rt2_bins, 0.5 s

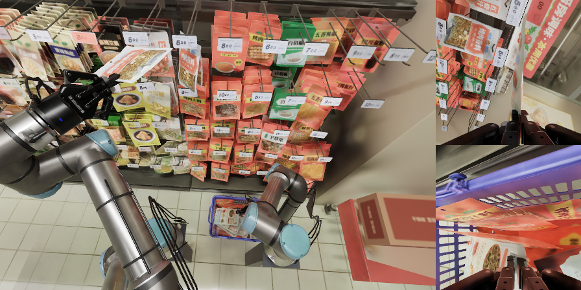R 313 -132 243, 9 52 -85, -8 -85 -53, 7. L 253 295 1596, 80 -60 0, 22 30 93, 4. Camera -129 43 1941, 53 1 -85, 5 -100 2

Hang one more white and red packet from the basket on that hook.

0 126 136 148 128 128 128 255 128 128 128 128 128 128 255
